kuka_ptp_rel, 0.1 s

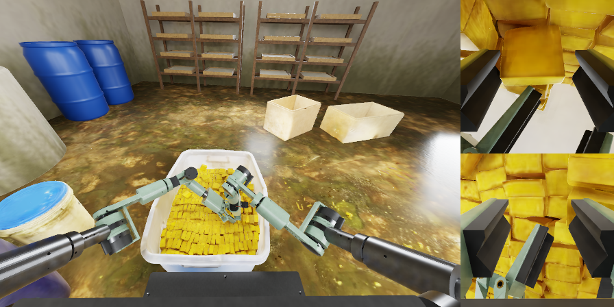R joints 144 -106 -118 -62 0 101 140, 576 -67 287, 35 -18 -92, -93 2 -36, 41. L joints 38 97 -50 -39 -84 61 -115, 557 -39 258, -19 -73 -66, 98 -9 -19, 49. Torso joints 159. Base. Camera 102 -2 1027, 79 -2 -61, -1 -100 2

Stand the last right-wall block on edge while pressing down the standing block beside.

R: PTP_REL {A1 -0.80, A2 0.30, A3 -0.65, A4 -1.77, A5 -0.54, A6 -0.42, A7 0.38}
R: GRIP(40.5)
L: PTP_REL {A1 0.10, A2 -0.19, A3 0.06, A4 -0.93, A5 0.10, A6 0.15, A7 -0.66}
L: GRIP(50.1)
